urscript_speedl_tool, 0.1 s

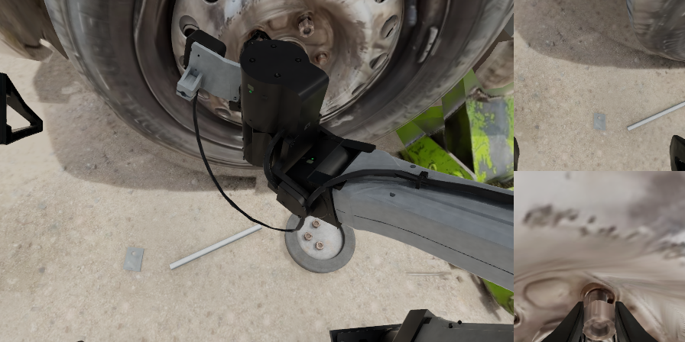R 10 242 353, -7 2 100, 29 -96 3, 20. L -298 244 198, -1 88 48, 100 -1 5, 98. Camera 699, 3 86 51, 100 -4 0

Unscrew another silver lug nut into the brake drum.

speedl(in_tool([-0.002, 0.001, -0.006, 0.01, 0.00, -1.43]), a=5) # right
rq_move(255) # right
speedl(in_tool([0.000, 0.000, 0.000, 0.00, 0.00, 0.00]), a=5) # left
rq_move(0) # left
